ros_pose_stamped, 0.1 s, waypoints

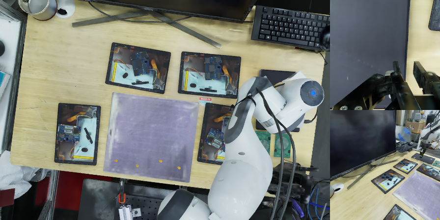R 615 -374 55, 0 1 -100, -5 100 1, 26. Camera 522 1 1103, -1 0 -100, 13 -99 0
pose: {position: {x: 0.6153, y: -0.3736, z: 0.0545}, orientation: {x: -0.023, y: 1.000, z: 0.006, w: 0.001}}
gripper: {position: 0.0261}

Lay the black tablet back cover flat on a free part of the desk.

pose: {position: {x: 0.6174, y: -0.3726, z: 0.0448}, orientation: {x: -0.010, y: 1.000, z: -0.001, w: -0.001}}
gripper: {position: 0.0264}
